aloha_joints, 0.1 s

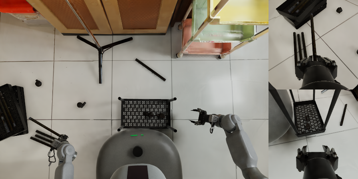R joints -67 26 7 83 8 4 -54, 314 -354 139, 11 52 -85, 98 -21 0, 65. L joints 103 -64 -45 -102 -74 20 -50, 164 552 96, 18 47 -86, 83 -54 -12, 18. Camera 350 -3 1492, 10 2 -99, 0 -100 -2
[1.792, -1.110, -0.790, -1.772, -1.297, 0.343, -0.873, 0.18, -1.168, 0.449, 0.123, 1.453, 0.135, 0.070, -0.951, 0.67]

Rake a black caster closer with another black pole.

[1.724, -0.971, -0.754, -1.696, -1.254, 0.442, -0.859, 0.00, -1.168, 0.449, 0.123, 1.453, 0.135, 0.070, -0.951, 0.68]
